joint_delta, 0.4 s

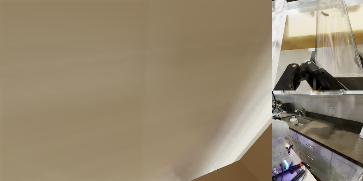R joints 33 -4 -22 -83 -13 124 17, 671 79 600, 71 -4 -70, 4 100 -1, 72. Camera 294 -947 997, 14 81 -58, 99 -17 0

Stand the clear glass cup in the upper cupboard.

R464664479697583460488460
